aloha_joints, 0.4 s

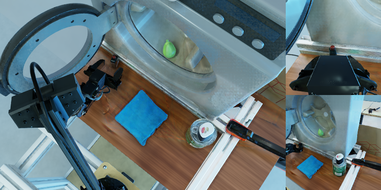R joints 62 39 43 54 -60 -5, 255 225 32, 90 18 -40, 19 -98 -1, 46. Camera 93 -25 770, 21 17 -96, 62 -78 0
[1.074, 0.678, 0.758, 0.942, -1.049, -0.092, 0.92]

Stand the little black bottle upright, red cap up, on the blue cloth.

[1.026, 0.704, 0.721, 0.887, -1.042, -0.096, 0.72]
